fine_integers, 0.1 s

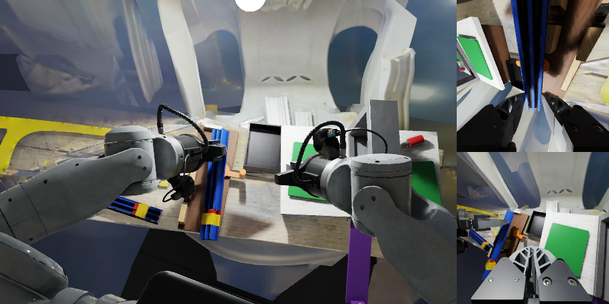R 328 -14 176, 23 45 -86, 49 -82 -29, 0. L 339 146 99, 49 -35 -80, -21 84 -49, 26. Camera 88 22 992, 27 10 -96, 35 -94 0
32791,-1396,17626,-26289,-6335,-4786,0,33874,14556,9945,-4588,25813,-6231,2614

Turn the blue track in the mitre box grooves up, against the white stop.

35118,-2568,15351,-27313,-7452,-5448,0,34694,15226,9569,-3878,26229,-4577,0
